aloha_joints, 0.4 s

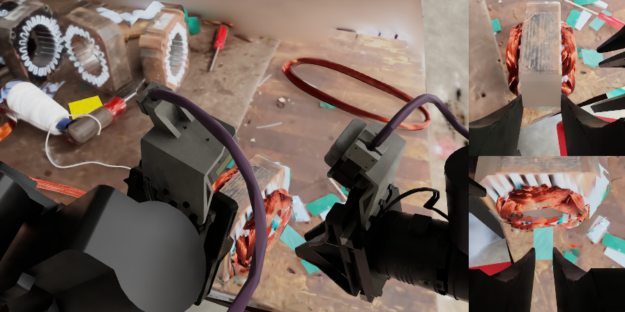R joints 61 36 8 5 0 0, 128 -84 78, 45 79 -41, 87 -50 0, 18. L joints -92 74 34 -7 -54 -40, 113 19 104, 79 -44 -43, -49 -87 0, 40. Camera -104 -29 454, 68 8 -73, 12 -99 1
[-1.606, 1.288, 0.597, -0.119, -0.937, -0.697, 0.45, 1.057, 0.634, 0.133, 0.081, 0.006, 0.003, 0.21]

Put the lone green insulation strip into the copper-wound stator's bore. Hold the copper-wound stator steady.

[-1.606, 1.288, 0.597, -0.119, -0.938, -0.696, 0.38, 1.077, 0.771, 0.091, 0.270, 0.031, 0.014, 0.14]
